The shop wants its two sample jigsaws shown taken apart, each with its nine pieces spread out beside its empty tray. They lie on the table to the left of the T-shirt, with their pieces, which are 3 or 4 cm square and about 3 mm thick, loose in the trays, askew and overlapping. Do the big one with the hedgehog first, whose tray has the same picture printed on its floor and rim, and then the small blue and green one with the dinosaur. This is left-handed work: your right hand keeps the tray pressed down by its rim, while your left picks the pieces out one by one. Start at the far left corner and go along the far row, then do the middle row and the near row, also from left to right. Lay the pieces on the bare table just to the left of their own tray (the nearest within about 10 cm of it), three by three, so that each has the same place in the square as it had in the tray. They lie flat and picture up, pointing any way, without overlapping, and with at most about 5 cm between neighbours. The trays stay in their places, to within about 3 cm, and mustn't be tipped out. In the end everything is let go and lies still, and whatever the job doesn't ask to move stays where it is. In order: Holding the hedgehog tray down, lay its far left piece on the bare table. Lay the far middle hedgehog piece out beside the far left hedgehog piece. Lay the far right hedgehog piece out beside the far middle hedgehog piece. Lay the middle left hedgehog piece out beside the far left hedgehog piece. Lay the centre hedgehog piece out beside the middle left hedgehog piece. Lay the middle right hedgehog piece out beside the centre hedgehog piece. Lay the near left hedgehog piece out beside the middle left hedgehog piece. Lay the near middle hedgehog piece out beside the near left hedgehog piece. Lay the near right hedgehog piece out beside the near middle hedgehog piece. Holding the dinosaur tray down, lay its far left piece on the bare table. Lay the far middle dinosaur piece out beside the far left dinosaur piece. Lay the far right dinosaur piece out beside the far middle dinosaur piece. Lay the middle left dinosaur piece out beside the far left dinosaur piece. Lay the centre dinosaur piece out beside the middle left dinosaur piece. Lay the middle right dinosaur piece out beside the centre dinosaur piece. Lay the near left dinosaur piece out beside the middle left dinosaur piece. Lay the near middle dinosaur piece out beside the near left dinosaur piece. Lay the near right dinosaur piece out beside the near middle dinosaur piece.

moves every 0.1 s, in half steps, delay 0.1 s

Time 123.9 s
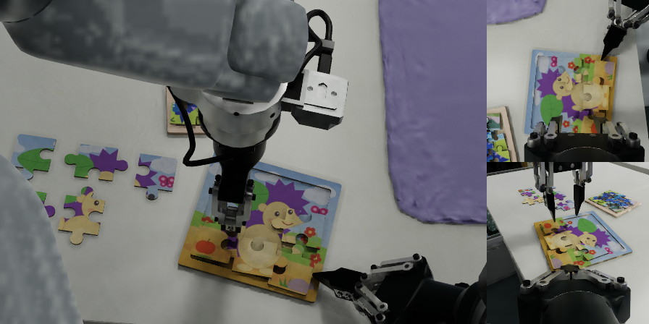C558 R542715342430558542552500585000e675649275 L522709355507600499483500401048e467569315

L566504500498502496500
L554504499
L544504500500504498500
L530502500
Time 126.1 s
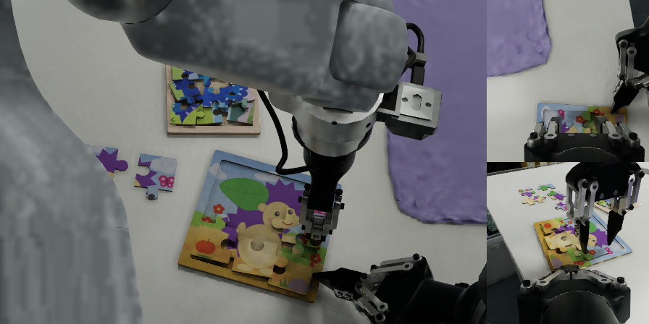C558 R542715342430558542552500585000e675649275 L542712355510599497480499402048e479575322

L498522498
L496516500
L498510500
L498506502
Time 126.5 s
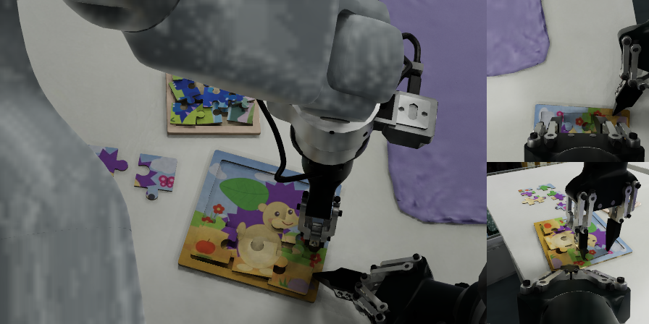C558 R542715342430558542552500585000e675649275 L543715355510599497480499402048e479577323

L498504500500498500494
L498504500500498500494
L496504500500500500488
L496502500500500502488
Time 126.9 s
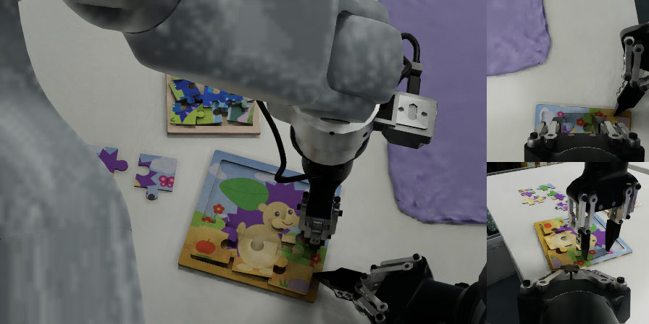C558 R542715342430558542552500585000e675649275 L543715355511599497480499402042e479578323

L496504498500500502488
L496504498500500500488
L496504500500500500494
L496504500500500500494
